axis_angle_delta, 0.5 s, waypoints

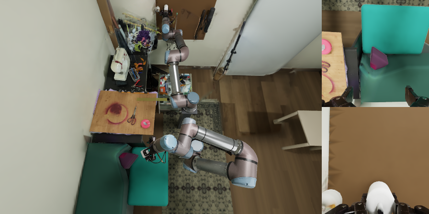R 262 -1211 349, -1 -100 0, -100 1 0, 42. L 374 281 404, 44 4 -90, -3 100 3, 87. Camera 284 394 1450, 1 -38 -93, -100 -2 0

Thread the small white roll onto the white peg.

right position: 0.0 -0.1 0.0; gripper: 6.2
left position: 0.0 0.0 0.0; gripper: 8.8
